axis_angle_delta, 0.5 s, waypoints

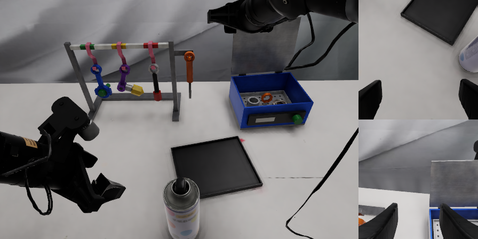R 535 -128 275, 82 10 -56, 8 -100 -6, 43. L 252 142 137, 41 -40 -82, -70 -71 0, 83. Camera 16 -12 480, 73 4 -68, 1 -100 -5

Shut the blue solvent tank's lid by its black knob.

right position: 5.0 -5.3 0.7; rotation: -0.08 -1.00 0.03 7.1; gripper: 4.4
left position: 0.0 0.0 0.0; rotation: -0.87 -0.29 0.41 0.1; gripper: 8.4
